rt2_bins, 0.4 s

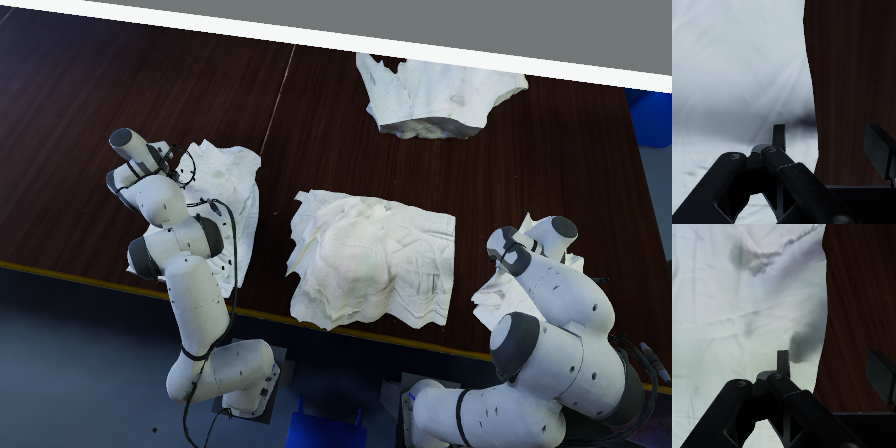R 490 -497 118, -2 0 -100, 39 92 0, 62. L 624 831 97, 16 13 -98, 8 99 14, 62. Camera 82 29 1218, 38 7 -92, 18 -98 0

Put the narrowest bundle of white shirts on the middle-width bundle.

0 128 128 120 128 128 128 77 128 128 128 128 128 128 78
